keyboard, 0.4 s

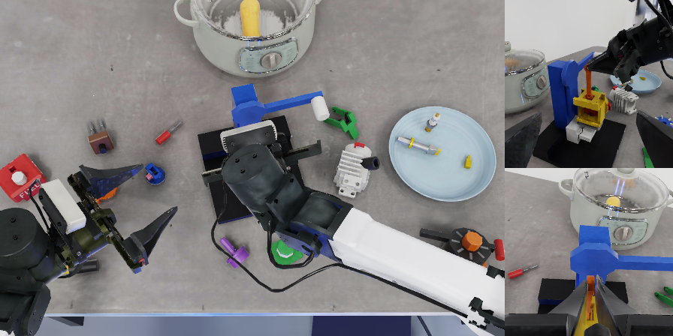R 0 673 358, -18 48 86, 97 -7 24, 6. L -138 656 259, 77 13 62, 63 -1 -78, 80. Camera 878, 0 91 41, 100 0 0

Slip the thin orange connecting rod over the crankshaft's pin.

R> f12 x6
